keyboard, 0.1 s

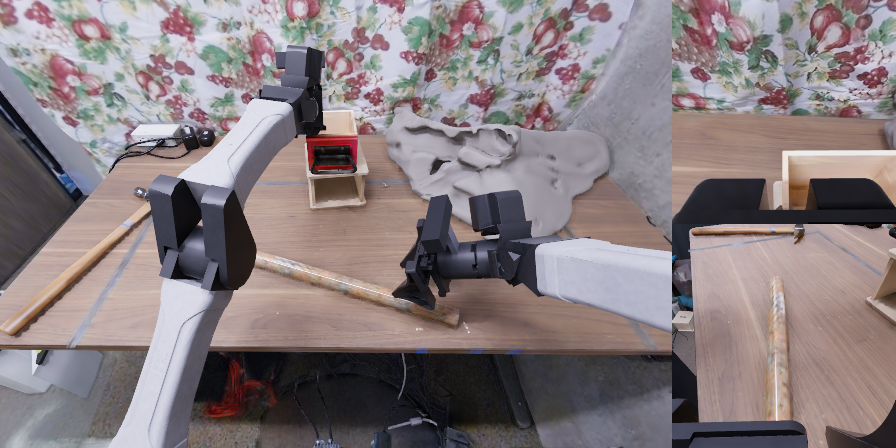R 118 475 307, -79 52 31, 35 -3 94, 64. L -70 358 650, -4 43 90, 100 0 5, 3. Camera 545, -1 73 69, 100 1 0

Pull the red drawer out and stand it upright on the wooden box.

R> x1 L> a1 r1 w1 x3
